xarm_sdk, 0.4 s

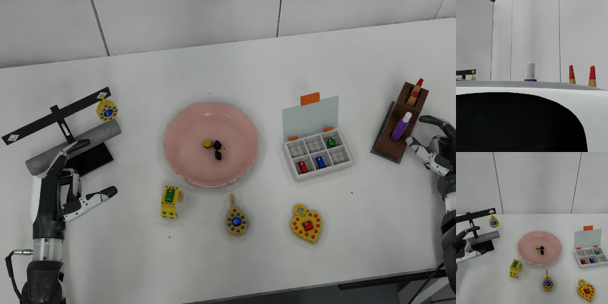R 492 -392 105, 59 66 47, 74 -67 0, 42, tips -61 120 175, -55 186 167, -41 122 106, -58 127 97, -85 124 93. L 463 231 176, 36 -93 11, 90 37 21, 87, tips -4 97 189, -5 207 179, 5 124 115, 23 129 113, 45 130 116. Camera -3 63 1093, 45 -7 -89, -14 -99 0
right.set_servo_cartesian([492.3, -392.5, 105.0, 0.3, -61.8, -132.2])
right.set_gripper_position(374)
right.move_thumb(-61.1, 120.4, 174.7)
right.move_index(-54.8, 185.6, 166.7)
right.move_middle(-40.6, 121.6, 105.6)
right.move_ring(-58.4, 127.0, 97.1)
right.move_little(-85.3, 124.1, 92.8)
left.set_servo_cartesian([463.5, 231.4, 176.4, 62.2, 76.2, -6.1])
left.set_gripper_position(783)
left.move_thumb(-3.6, 97.3, 189.2)
left.move_index(-5.4, 207.1, 179.4)
left.move_middle(4.7, 123.6, 114.6)
left.move_ring(23.5, 129.3, 112.5)
left.move_little(44.6, 130.1, 116.3)

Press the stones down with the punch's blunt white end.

right.set_servo_cartesian([491.9, -386.2, 100.9, -2.8, -61.8, -129.9])
right.set_gripper_position(343)
right.move_thumb(-61.1, 120.3, 174.7)
right.move_index(-54.8, 185.7, 166.7)
right.move_little(-85.2, 124.1, 92.7)
left.set_servo_cartesian([463.5, 231.4, 176.6, 62.4, 76.2, -6.1])
left.set_gripper_position(799)
left.move_thumb(-3.6, 97.4, 189.3)
left.move_index(-5.3, 206.8, 179.5)
